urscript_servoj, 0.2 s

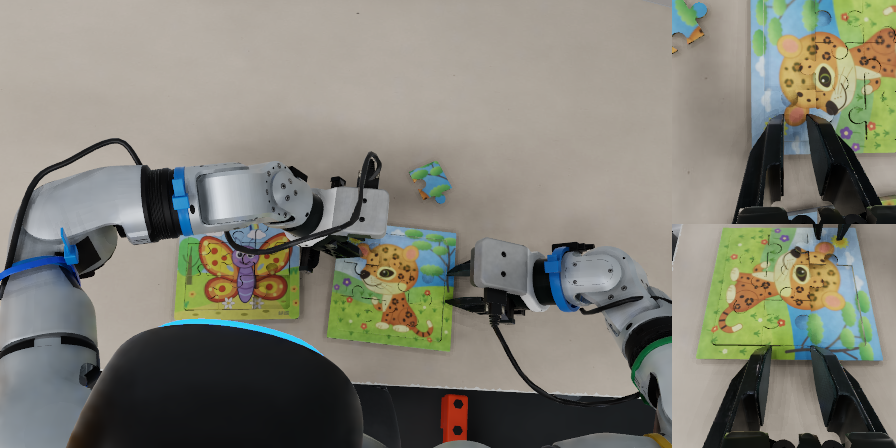R joints -60 -80 93 14 51 -30 56, 220 -164 15, -2 75 -66, 100 3 0, 30. L joints -76 37 -74 -4 -55 47 -25, 253 -43 23, 0 -57 -82, -100 -2 1, 16. Camera 64 -44 672, 31 4 -95, 14 -99 0
servoj([-1.0429, -1.3983, 1.6207, 0.2358, 0.8886, -0.5197, 0.9741]) # right
rq_move(163) # right
servoj([-1.3347, 0.6436, -1.2901, -0.0721, -0.9517, 0.8217, -0.4368]) # left
rq_move(204) # left

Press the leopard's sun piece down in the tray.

servoj([-1.0315, -1.3945, 1.6331, 0.2396, 0.8775, -0.5122, 0.9724]) # right
rq_move(161) # right
servoj([-1.3320, 0.6156, -1.2921, -0.0417, -0.9483, 0.8247, -0.4214]) # left
rq_move(205) # left
